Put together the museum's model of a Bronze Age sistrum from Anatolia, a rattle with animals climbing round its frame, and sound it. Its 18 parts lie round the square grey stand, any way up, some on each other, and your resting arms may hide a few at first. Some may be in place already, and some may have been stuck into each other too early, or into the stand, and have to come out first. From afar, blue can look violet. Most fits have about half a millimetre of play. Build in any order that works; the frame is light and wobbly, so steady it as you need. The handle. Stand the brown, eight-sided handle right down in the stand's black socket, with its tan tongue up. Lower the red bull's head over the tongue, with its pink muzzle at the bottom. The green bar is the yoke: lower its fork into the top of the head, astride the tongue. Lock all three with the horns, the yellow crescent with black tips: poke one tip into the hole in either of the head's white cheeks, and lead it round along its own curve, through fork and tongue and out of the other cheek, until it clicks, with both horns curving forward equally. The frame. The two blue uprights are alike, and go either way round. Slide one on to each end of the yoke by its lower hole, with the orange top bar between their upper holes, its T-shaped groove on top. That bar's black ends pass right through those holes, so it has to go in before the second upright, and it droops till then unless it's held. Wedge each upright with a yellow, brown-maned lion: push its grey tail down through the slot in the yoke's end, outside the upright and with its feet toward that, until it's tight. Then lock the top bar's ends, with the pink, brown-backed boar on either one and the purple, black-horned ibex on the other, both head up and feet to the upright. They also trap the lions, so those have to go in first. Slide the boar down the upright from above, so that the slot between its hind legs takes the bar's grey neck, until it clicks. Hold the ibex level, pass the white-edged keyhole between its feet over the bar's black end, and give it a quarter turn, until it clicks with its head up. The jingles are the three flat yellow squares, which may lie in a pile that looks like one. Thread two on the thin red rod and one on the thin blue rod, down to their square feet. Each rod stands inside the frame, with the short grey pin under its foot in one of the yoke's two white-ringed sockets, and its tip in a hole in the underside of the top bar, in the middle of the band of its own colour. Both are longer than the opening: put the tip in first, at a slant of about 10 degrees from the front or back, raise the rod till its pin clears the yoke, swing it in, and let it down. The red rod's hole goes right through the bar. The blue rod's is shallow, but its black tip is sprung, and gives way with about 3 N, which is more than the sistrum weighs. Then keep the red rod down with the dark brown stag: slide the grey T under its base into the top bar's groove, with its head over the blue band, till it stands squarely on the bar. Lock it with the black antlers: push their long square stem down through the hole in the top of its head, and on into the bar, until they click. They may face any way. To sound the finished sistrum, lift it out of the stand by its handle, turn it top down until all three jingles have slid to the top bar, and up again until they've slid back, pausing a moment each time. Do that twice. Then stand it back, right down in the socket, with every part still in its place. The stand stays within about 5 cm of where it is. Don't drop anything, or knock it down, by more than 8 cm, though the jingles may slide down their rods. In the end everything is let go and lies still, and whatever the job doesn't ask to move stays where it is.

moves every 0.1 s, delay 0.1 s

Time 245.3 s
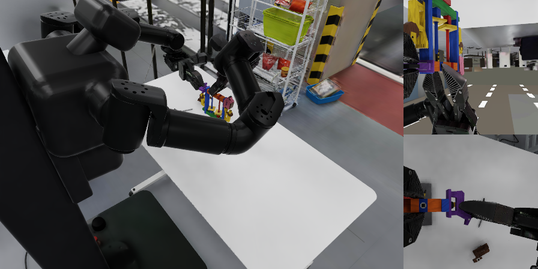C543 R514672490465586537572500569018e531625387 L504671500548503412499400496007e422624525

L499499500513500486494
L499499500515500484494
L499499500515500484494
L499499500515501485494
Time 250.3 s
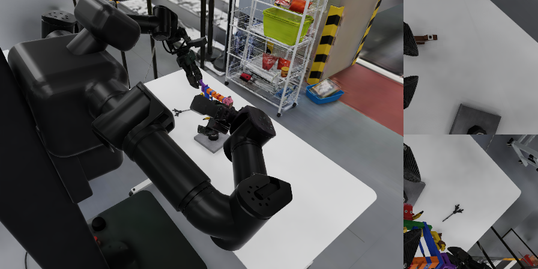C543 R503673452461555574539437567062e518622321 L502703546538590480461496408027e402619531

R496506489504497499500 L506523526508492515500
R500504496 L505514515505495509500
L501506509503497505500
L501502501
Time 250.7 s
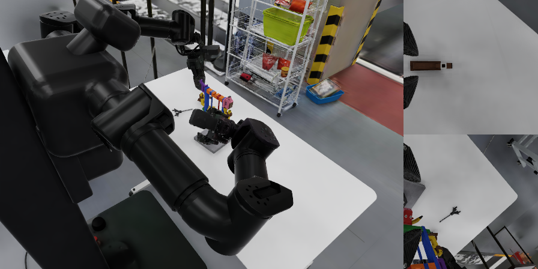C543 R502675448460552575536433565062e516619318 L504711555521597493471500404027e421620527

hold
hold
hold
hold
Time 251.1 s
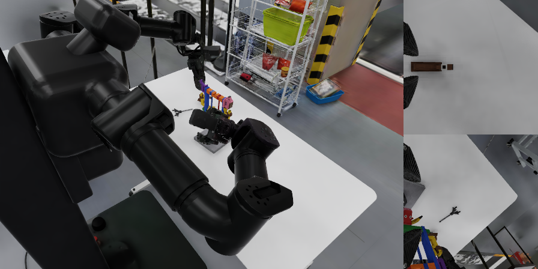C543 R502675448459552575536433565062e516619318 L504711556521598493472500404027e423620526

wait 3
L501507499
L503514499
L504524497
L505529497
L503524497
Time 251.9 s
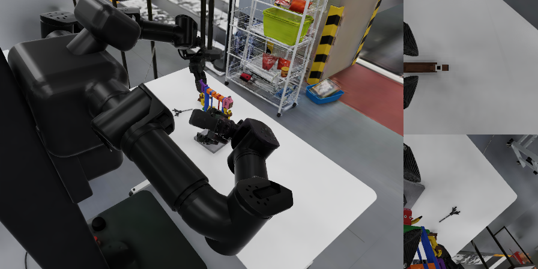C543 R502675448459552575536433565062e516619318 L506717555522597494471500404027e425623524

L501518498
L501513500
L501511499
L500506499
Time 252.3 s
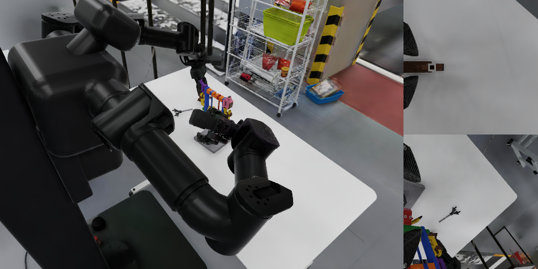C543 R502675448459552575536433565062e516619318 L507724555521597494471500404027e429626521

L499503499
L499502500500500500473
L499502500500500500473
L499502500500500500481
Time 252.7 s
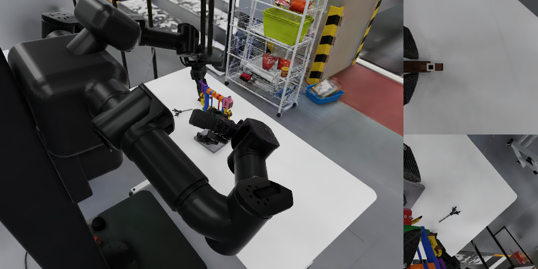C543 R502675448459552575536433565062e516619318 L507724554521597493471500404014e429626521

L499501500500500500492
L499501500500500500492
L499501500500500500492
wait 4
R496505506 L498494500
R492509513 L497487501
R490511515 L497474497501503498492
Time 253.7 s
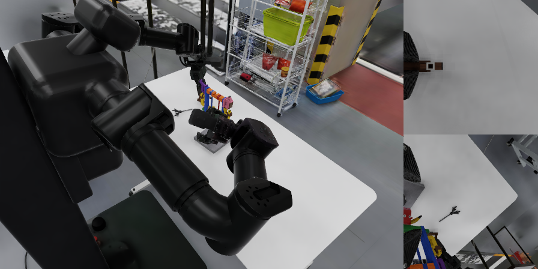C543 R501676450460552576536433565062e516621319 L506724555521598494472500404009e427626522

R489511516 L497463493502506496492
R494506510 L490467482506514492492
R498502503 L485475473509521488492
L475482462511527486492
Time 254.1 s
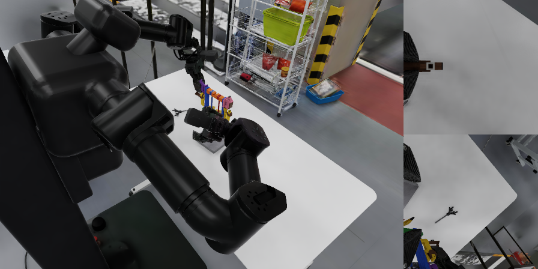C543 R498679455459551575536433565062e517627322 L503713551528596497459510409009e412621529

L470486458512530485492
L467487453513532485492e425494498
L466487453513532485492e430493491
L471485442515537482492
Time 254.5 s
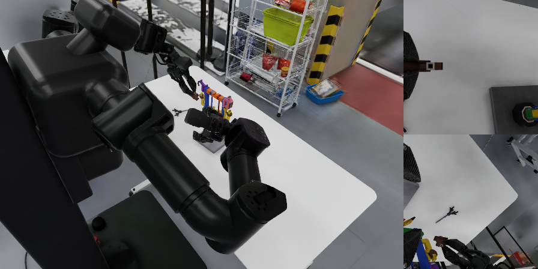C543 R498679455459551575536433565062e517627322 L492706536549587499430539440009e382617531

L475483437518541480492
L481487436515538483492
L489488444514533484492
L498487449513531484492
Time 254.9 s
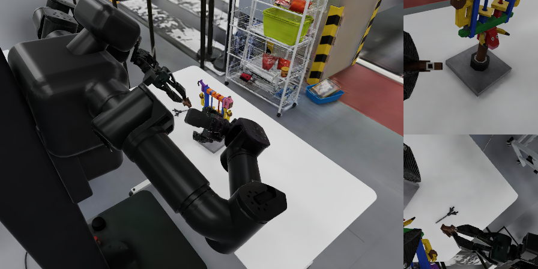C543 R498679455459551575536433565062e517627322 L485698512569571485428569496009e364613527

L501488450512530486492
L506487452513529485492
L510486451513529485492
L513485449513529485492
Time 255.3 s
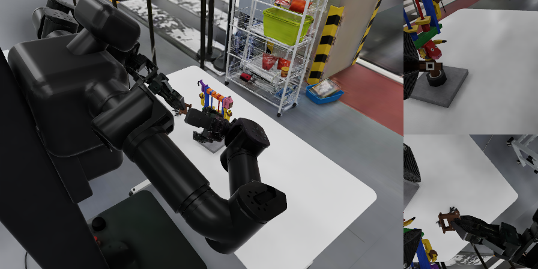C543 R498679455459552575536433565062e517627322 L486693490573560466453579538009e364614527

L516484449513530484492
L517484453512527485492e526516506
L517485459512524486492e527517504
L513488471508517490492
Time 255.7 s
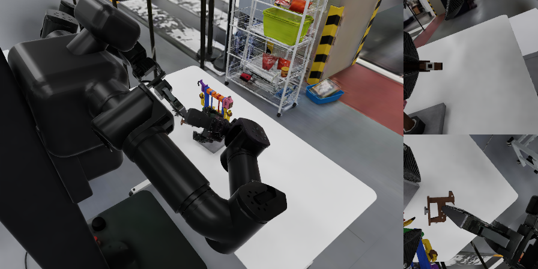C543 R498679455459552575536433565062e517627322 L490688470566553447492576565009e374619529

L510492482504510494492
L506495494502504497492
L504496499
L503497502
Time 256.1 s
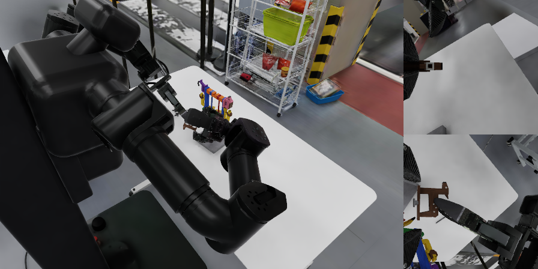C543 R498679455459552575536433565062e517627322 L493686462562551441506572569009e379622530

L502498502
L502498502
L502498501
L502498501
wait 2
